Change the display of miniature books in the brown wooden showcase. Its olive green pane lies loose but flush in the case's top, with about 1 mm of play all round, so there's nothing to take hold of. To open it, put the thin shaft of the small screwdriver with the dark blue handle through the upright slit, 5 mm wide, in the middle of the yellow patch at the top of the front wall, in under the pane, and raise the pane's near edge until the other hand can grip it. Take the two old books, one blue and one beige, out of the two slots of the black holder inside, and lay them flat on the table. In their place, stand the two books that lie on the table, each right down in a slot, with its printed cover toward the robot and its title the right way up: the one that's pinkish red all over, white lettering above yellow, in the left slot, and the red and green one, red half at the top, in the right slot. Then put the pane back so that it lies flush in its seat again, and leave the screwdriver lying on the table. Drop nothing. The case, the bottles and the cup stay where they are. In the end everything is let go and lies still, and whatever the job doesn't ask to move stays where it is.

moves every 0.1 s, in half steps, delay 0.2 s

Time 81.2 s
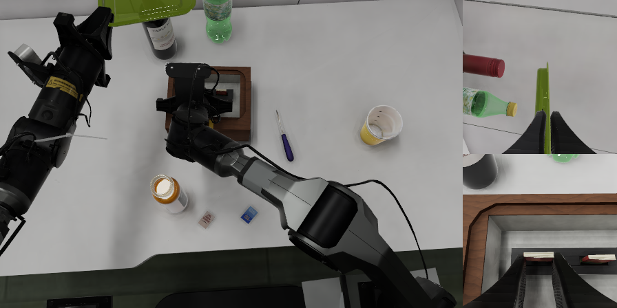C575 R481697337501576565600502497019 L451635343526514595492402517003

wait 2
R502500498
R504500496
R504502496
R502506498
R502508500
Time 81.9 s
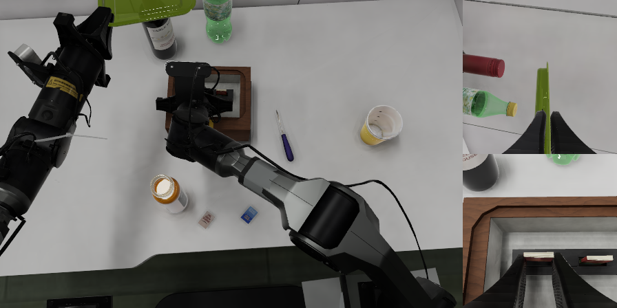C575 R481696336500576565600502497019 L451635343526514595492402517003

R502508500
R502508500
R500508498
R502506498
R502506500
R502504500
hold
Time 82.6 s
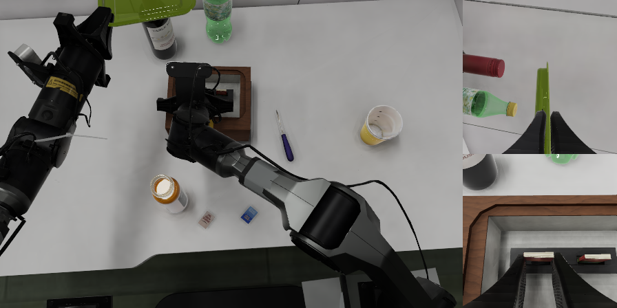C575 R482696336501576565600502497019 L451635343526514595492402517003

hold
R498506502
R498508502
R498510502498500498490
R496508502
R496508502
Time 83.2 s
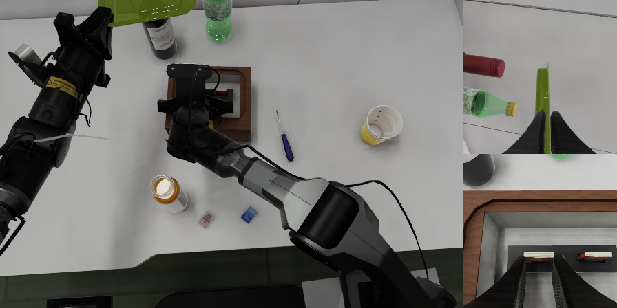C575 R482698336501577564600501497019 L451635343526514595492402517003

R496510502
R496508502
R498508500
R498510500
R498510500
R500508500
R500508500
R500504500
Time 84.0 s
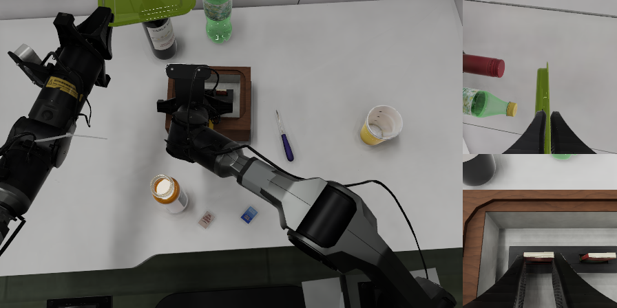C575 R481698336501577564600500497019 L451635343526514595492402517003

hold
R500494502
R500494502
R500494502
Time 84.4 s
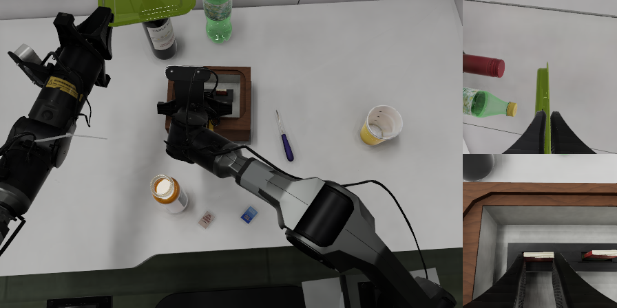C575 R481700336502577564600500498019 L451635343526514595492402517003

R500494502
R500494500
R500496500
R498496500
R500496500
R500496500
R500496500
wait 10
R500500500500500498515
R500500500500500498515
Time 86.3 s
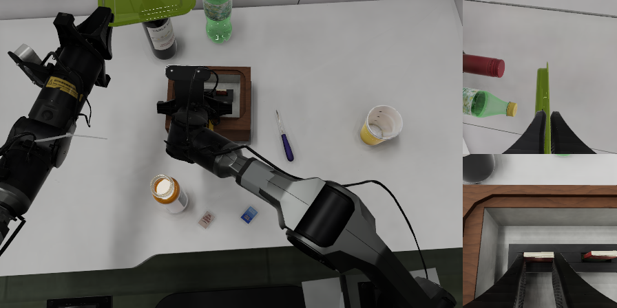C575 R481699336502577564600500497019 L451635343526514595492402517003

R500500500500500498510
hold
hold
hold
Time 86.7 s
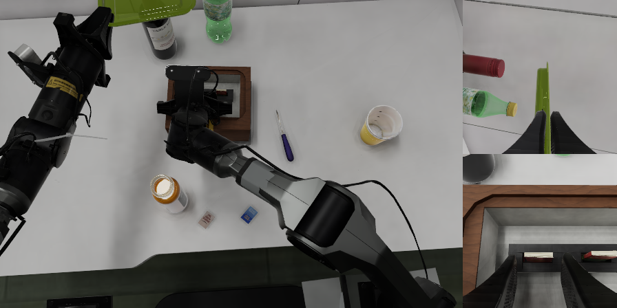C575 R481699336502577564600500497033 L451635343526514595492402517003

R500486500502500502500
R502472498
R508448496504498506500
R514430495506498508500
R543418486504496506500
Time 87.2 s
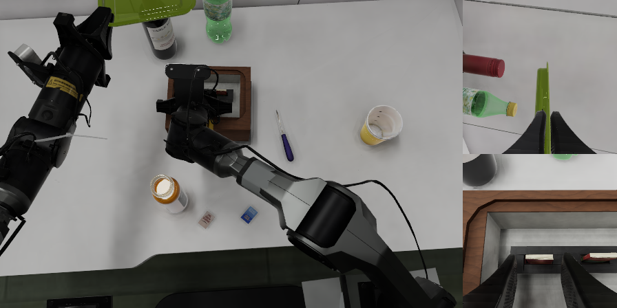C575 R481697336501576565600501497033 L451635343526514595492402517003

R569414479500492504500
R607432475496490502500
R634450471494490500500
R648488465492490498506
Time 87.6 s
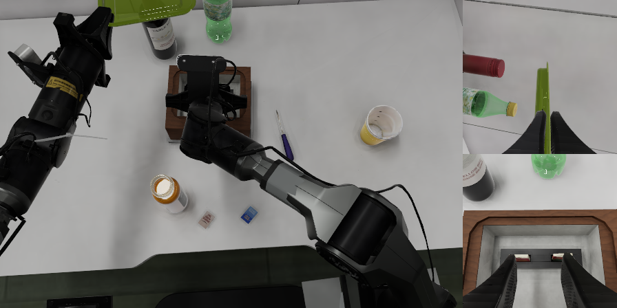C575 R487685334499575566600504498033 L451635343526514595492402517003

R650516461490490498506
R632558455486484497500
R615586448484480497500
R579620440480472497500
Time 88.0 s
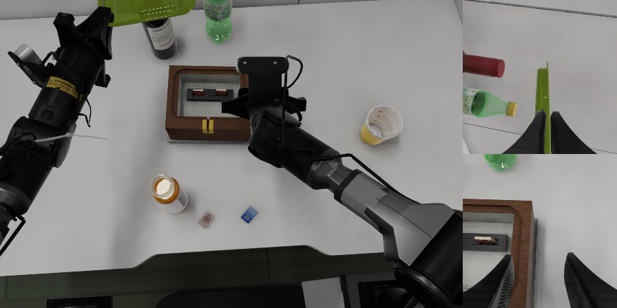C575 R515680328497579561600502502038 L451635343526514595492402517003

R551642432476468497500
R521618441480470499500
R504592450484474503500
R495552472492484504500
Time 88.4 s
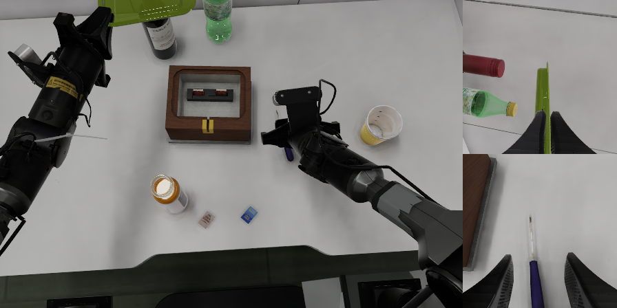C575 R530698318492586551599500516039 L451635343526514595492402517003

R495526486496492504500
R498514492
R500510494
R500512494
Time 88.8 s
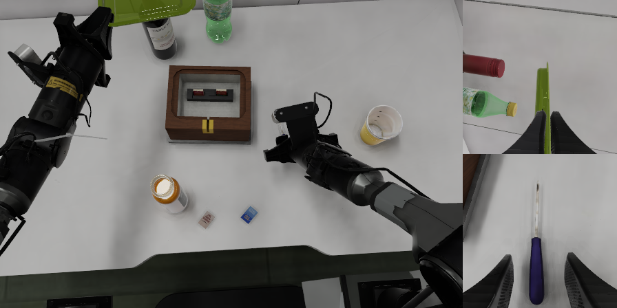C575 R530706313488588546597501524039 L451635343526514595492402517003

R502510494
R502510494
R502506496
hold
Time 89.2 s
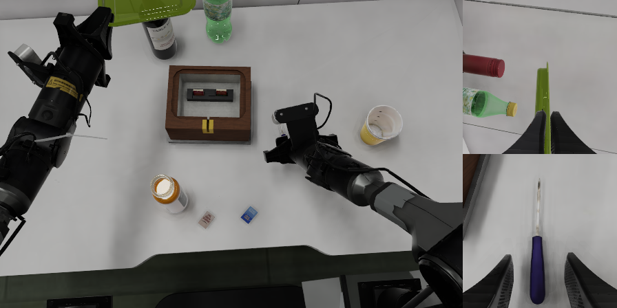C575 R530707313487588545597502524039 L451635343526514595492402517003

hold
hold
R494504508500500500495
R489506513500500500495
R489514513500500500493
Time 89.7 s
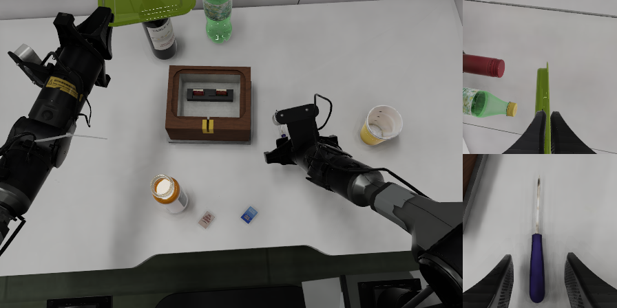C575 R530707313487588545597502524038 L451635343526514595492402517003

R487516515500500498500
R489510511
R491508512500500500500
R494506510500500500500
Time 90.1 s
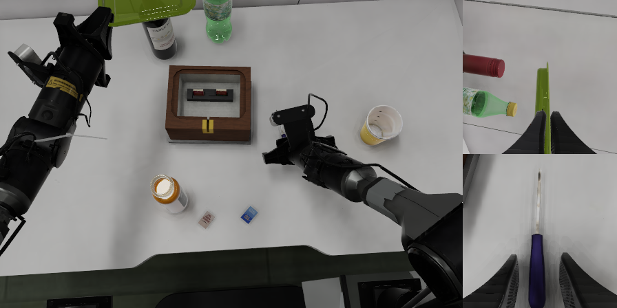C575 R530711313488590543597501524030 L451635343526514595492402517003

R492508508498500500500
R492504508
R494502506
R498504504500500500500
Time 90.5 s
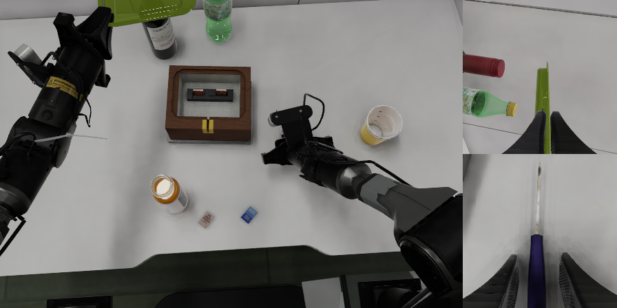C575 R530714313489590541597500525030 L451635343526514595492402517003

R498506504500500500500
R498502504
R498498504
R498500504
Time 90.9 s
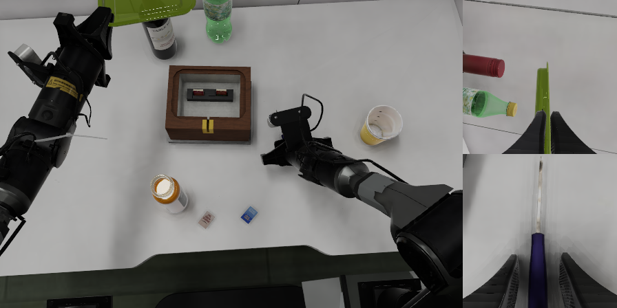C575 R530715313490591540597500525030 L451635343526514595492402517003

R498500504
R498498504
R500500504
R500500504
hold
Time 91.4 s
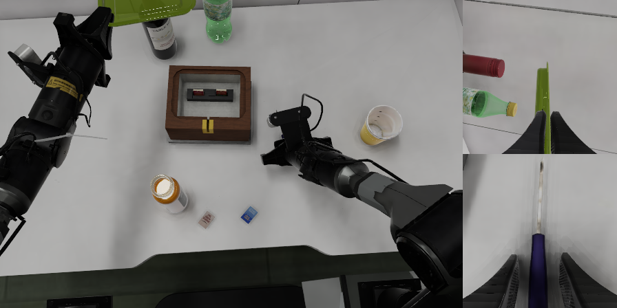C575 R530715313489591540597500525030 L451635343526514595492402517003

hold
hold
hold
R500494500
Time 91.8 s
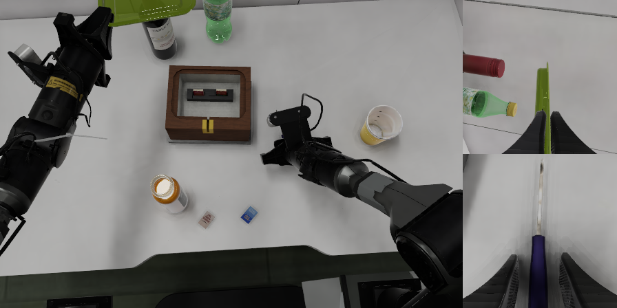C575 R529715313489591541597500525030 L451635343526514595492402517003

R502488496
R502490496500502500476
R502490496500502500476
R504490496500502500490
R502490498502502500495
R502490498502500500495
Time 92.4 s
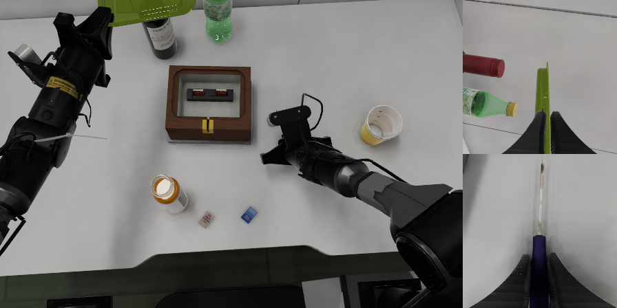C575 R529715313489591541597500525012 L451635343526514595492402517003

R504490496500500500495
R500480494502500500490
R498472492504502500490
R486438493510506502490
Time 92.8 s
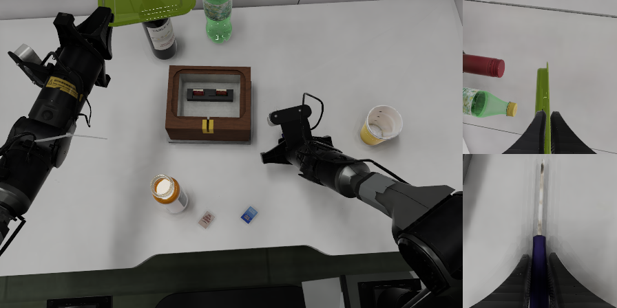C575 R529714314489590541597501525012 L451635343526514595492402517003

R472410495514510503490
R454382490516514509490
R443366487517520517490
R419376482510520531490 L523522479496508500497
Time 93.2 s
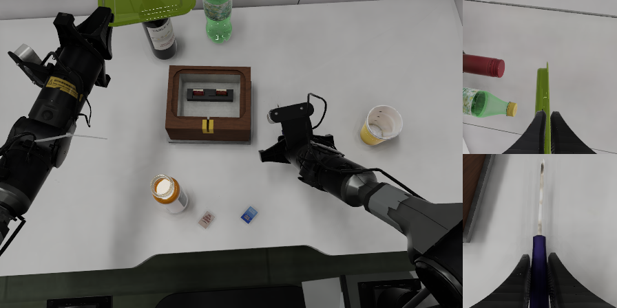C575 R527703313490588547598500521012 L451635343526514595492402517003

R399392479506520542490 L548544460494516502497
R373434476496514548490 L568594453486522501497
R355468473487510551490 L578626456482526503497
R363500477484504543490 L574644464476522501497
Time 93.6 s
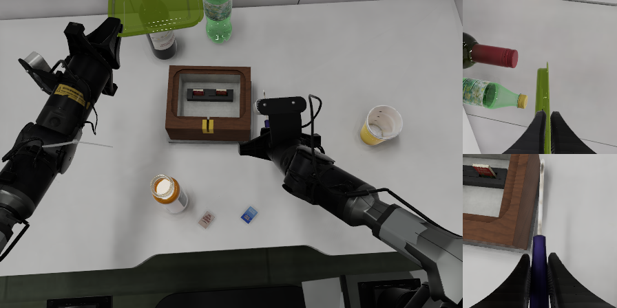C575 R514684310482582554598515511012 L455640340531518593493402521003

R375518482484502537490 L568656469470518499497
R414520494491502526490 L554644471470514499497
R446516501495502516490 L543628472472510499497
R470506504498502510490 L525598479478506499497
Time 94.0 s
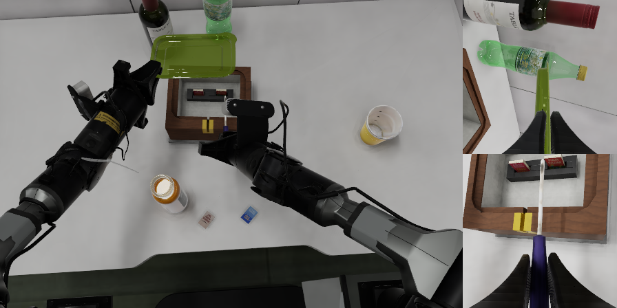C575 R495684307466581548593536505012 L467664334542531585498406535003

R480498503500500506490 L515576487482502499497
R484496501 L504552496488500499497
R484496501 L502538500492500500497
R484496501 L500526500494500500497
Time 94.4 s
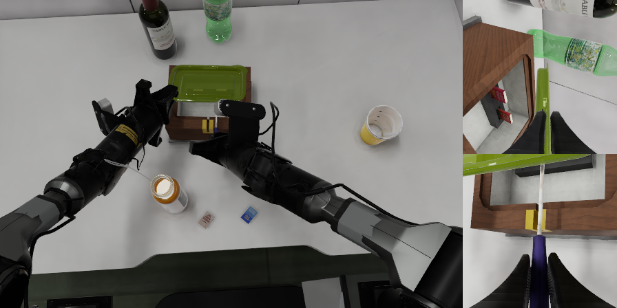C575 R491686307464581547592539502012 L471680331544542579501412547003

R486496501 L500520500494500500497
R488496501 L498512500
R490498500 L498508500
R494498500 L498504502
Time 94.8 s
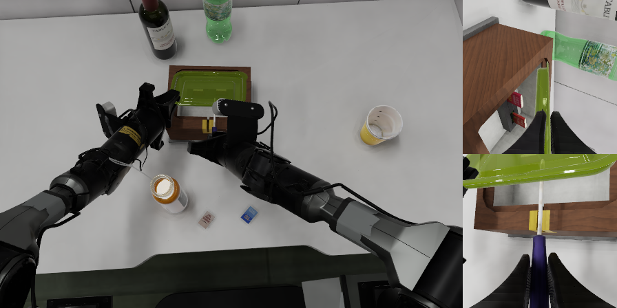C575 R491686307464580547592540503012 L471684331544545578501413550003

L498504502
L498504502
L496504502
L498504500
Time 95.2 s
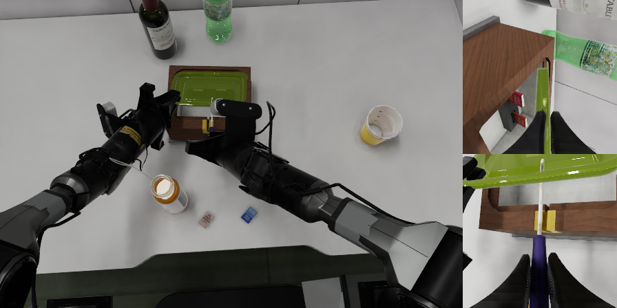C575 R489685307463580547591541504012 L471684331544545578501413550003

hold
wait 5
L498502500500500500521
L498502500500500500521
L500502500500500500514
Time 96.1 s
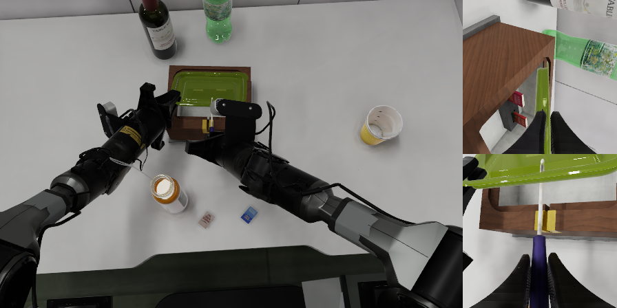C575 R489685307463580547591541503012 L472684331544545577500414550006

hold
hold
hold
hold
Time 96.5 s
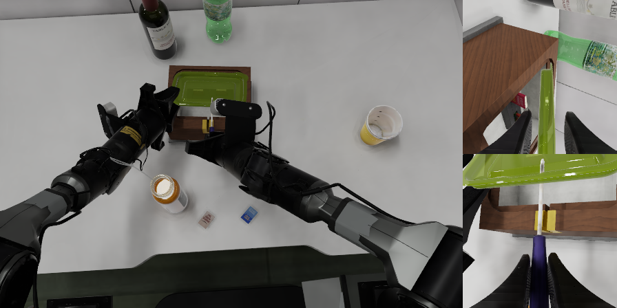C575 R489685307463580547591541503012 L471685331544546577501414551023

R502500504498502500490 L493490488502500502500
R502500506 L483484475
R502504506492504498490 L476474461504500502500
R504508504486506495490 L472466455506502502500
R508510500472504495490 L478468459508502502500
R510512497464502496490 L482476465506502500500
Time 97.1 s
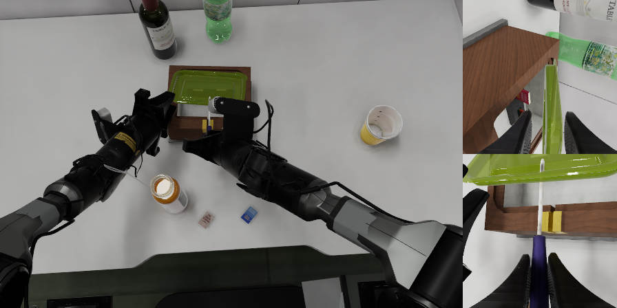C575 R488685308462580546591542502012 L469683327544546577501414550023

R508514490458500498490 L491482480
R507516488458498498490 L497486490
R505512480466496498490 L500488496
R505508474476496499490 L500488496
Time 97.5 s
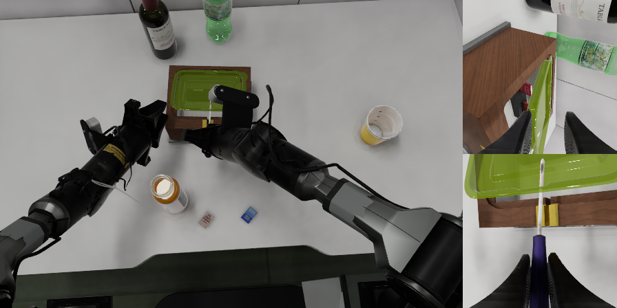C575 R488685308463588531591541492012 L466681322544545578502413549023

R506502468486498497490 L500488496
R506500468494498498490 L500490498
R505496470 L500492498
R507496470 L500496498
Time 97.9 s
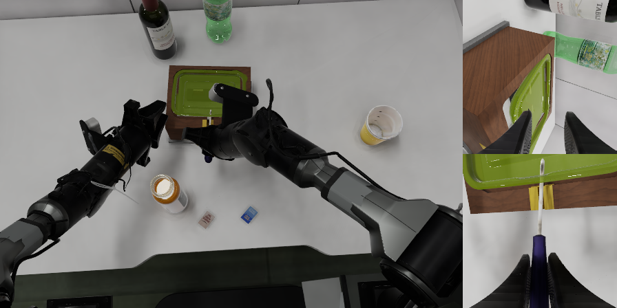C575 R488686305463591520591540488012 L466680322544544578502413549023

R505498472
R507498476
R507498480
R505500482
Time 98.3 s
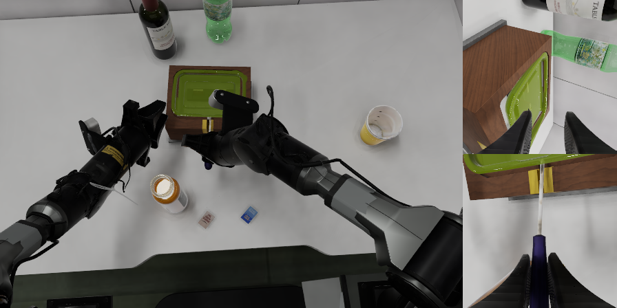C575 R488685301462591519591540488012 L466679322544544578502412548023

R503502484498500498490
R505502488
R506502492
R506502492
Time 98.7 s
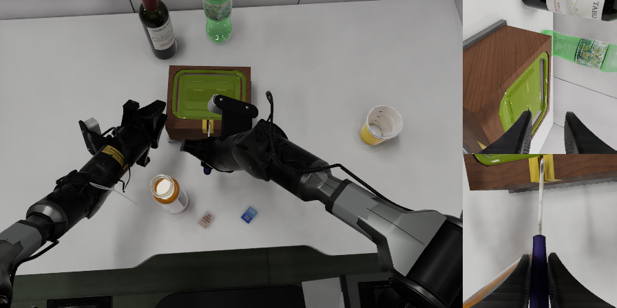C575 R488685299462591518591540487012 L466679322544544578502412548023

R506502492
R506502492
R506502494
R506502496
R504502498
R504502498
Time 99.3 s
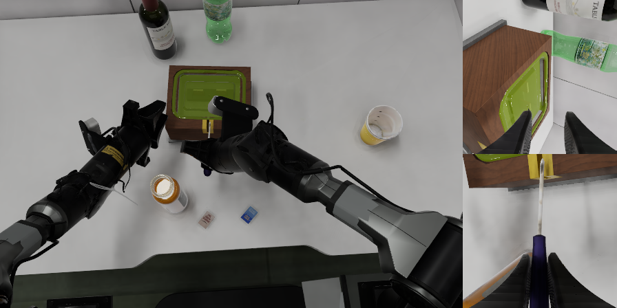C575 R488685298462591518591540487012 L466679322544544578502412548023

hold
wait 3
R514490501504500498490
R528478503508500496490
R568478511517500485490
